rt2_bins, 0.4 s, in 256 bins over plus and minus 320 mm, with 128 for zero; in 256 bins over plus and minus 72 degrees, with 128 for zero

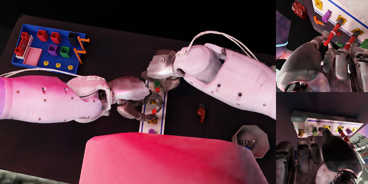R 463 9 79, 1 0 -100, -60 -80 -1, 32, tips -52 -68 199, -48 -108 199, -28 -75 101, -8 -76 93, 11 -84 84. L 346 7 131, -32 -63 -71, 89 -46 1, 10, tips -43 86 191, -43 104 191, -28 79 96, -7 80 91, 13 87 82. Camera 172 37 790, 34 4 -94, 13 -99 0

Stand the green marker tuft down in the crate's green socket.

0 128 128 125 128 128 128 162 128 128 128 128 128 128 128 128 128 128 128 128 128 128 128 128 128 128 128 128 128 255 128 128 128 128 128 128 128 128 128 128 128 128 128 128 128
